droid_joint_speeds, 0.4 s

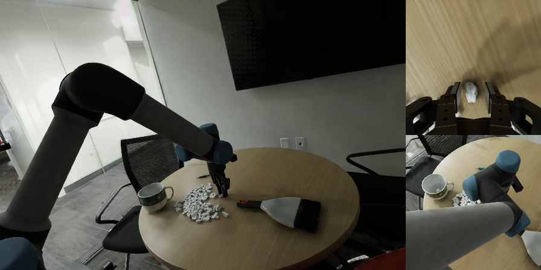R joints -196 -48 93 -135 -90 14, 674 -52 26, 0 0 -100, -50 -87 0, 30. Camera -30 -534 529, 78 57 -27, 52 -82 -23

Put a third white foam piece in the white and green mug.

[0.00, 0.00, 0.00, 0.00, 0.00, 0.00, 0.68]
